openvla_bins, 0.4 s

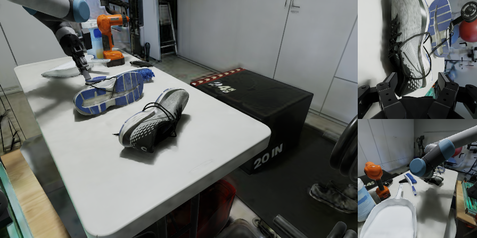R -347 -181 855, 53 80 -26, 23 -44 -87, 70. Camera 435, 0 -84 -55

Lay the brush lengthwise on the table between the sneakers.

165 105 171 190 118 171 211
